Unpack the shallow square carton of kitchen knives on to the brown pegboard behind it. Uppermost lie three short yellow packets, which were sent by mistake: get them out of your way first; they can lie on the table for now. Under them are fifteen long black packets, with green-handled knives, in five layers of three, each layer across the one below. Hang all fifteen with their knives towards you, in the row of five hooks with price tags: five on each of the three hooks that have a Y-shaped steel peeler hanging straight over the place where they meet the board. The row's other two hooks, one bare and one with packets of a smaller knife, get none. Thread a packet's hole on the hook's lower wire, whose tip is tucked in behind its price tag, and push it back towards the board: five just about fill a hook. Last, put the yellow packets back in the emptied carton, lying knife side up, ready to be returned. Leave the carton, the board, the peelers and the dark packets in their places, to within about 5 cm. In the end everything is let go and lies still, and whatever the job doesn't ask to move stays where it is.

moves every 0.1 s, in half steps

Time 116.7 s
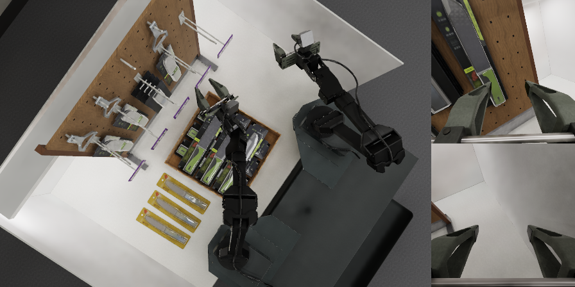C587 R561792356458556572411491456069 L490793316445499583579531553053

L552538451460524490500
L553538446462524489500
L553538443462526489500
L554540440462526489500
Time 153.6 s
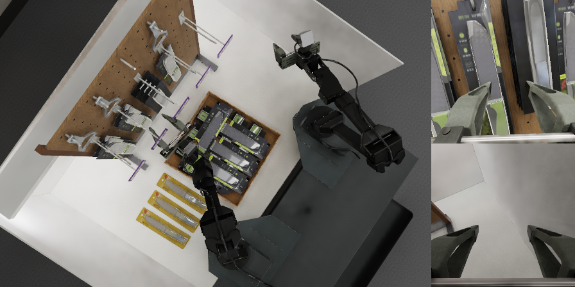C587 R561792356458556572411491456069 L451780283431475568566515573054

L552546523460518486500
L550546522458518487500
L548544518458518487500
L549544516458518487500
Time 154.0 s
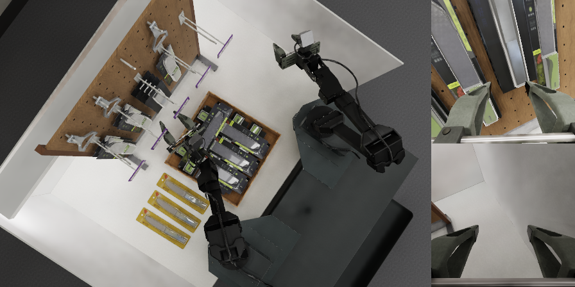C587 R561792356458556572411491456069 L459789287438499578575528560054

L547540512458518487500
L547540510460520486500
L546536508460520486500
L542534506462520487500
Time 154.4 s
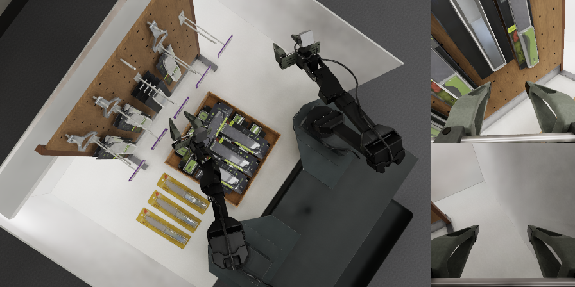C587 R561792356458556572411491456069 L467798289448526581583535542054

L542530508464522485500
L540526510466524484500
L536526507467526486500
L532526505467526486500
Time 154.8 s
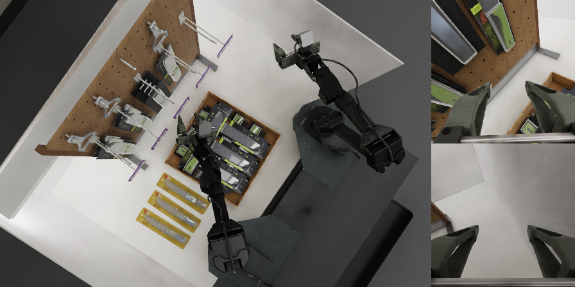C587 R561792356458556572411491456069 L475806290464549579591535520054

L529530500468526485500
L526532500470526484500
L526538495470528484500
L526548492470530484500
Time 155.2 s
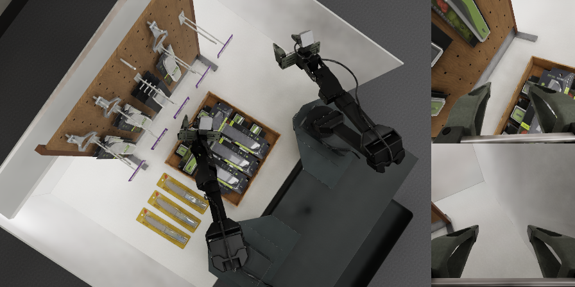C587 R561792356458556572411491456069 L481812290483566573596529496054

L529556490471530481500
L532558486471530478500
L533560481474530479500
L532560476474532479500
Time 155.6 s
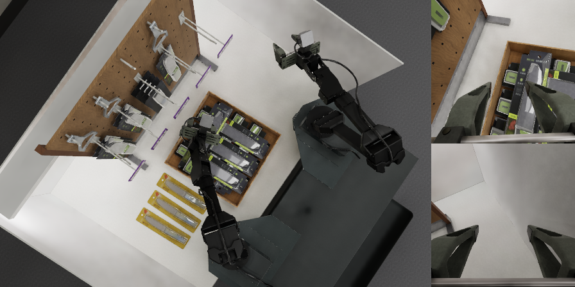C587 R561792356458556572411491456069 L487823287504579561595516473054

L532558476477530479500
L529554476481528482500
L522544478486522483500
L516534485491514487500
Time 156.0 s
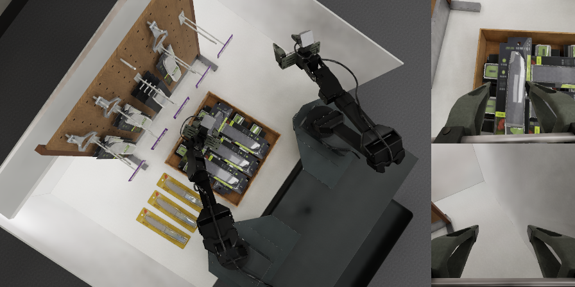C587 R561792356458556572411491456069 L493832283522584550590502456054

L511528488493508490500
L509524492494508492500
L506522491496506493500
L503518493497504495500
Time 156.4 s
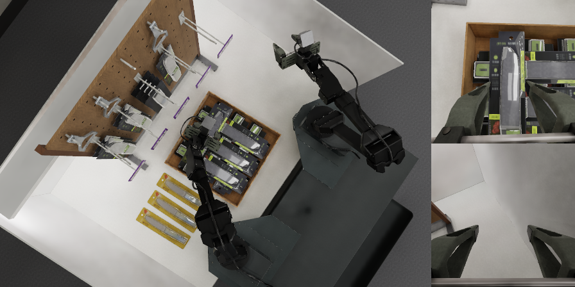C587 R561792356458556572411491456069 L495836281528585545587498451054

L503516493497504495500
L501514494498504494500
L501512494498504494500
L501512494
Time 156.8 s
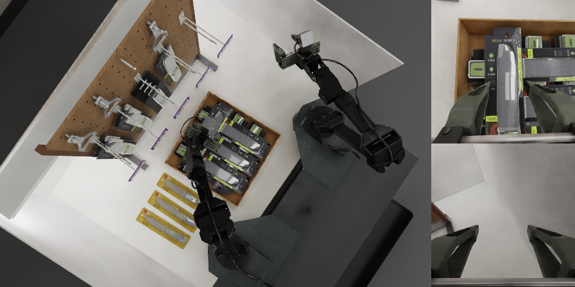C587 R561792356458556572411491456069 L496839280531585543586495449054

L499506496
L498504497
L498502497
L498502497
hold
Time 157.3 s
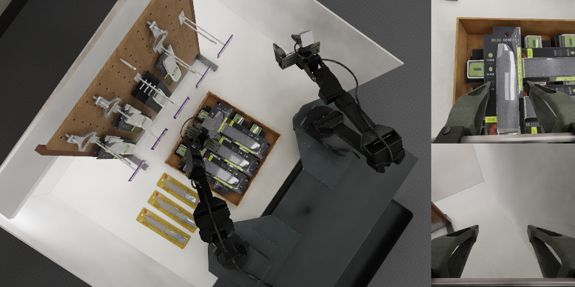C587 R561792356458556572411491456069 L496839280532585543586494448054

hold
L496500498
hold
hold
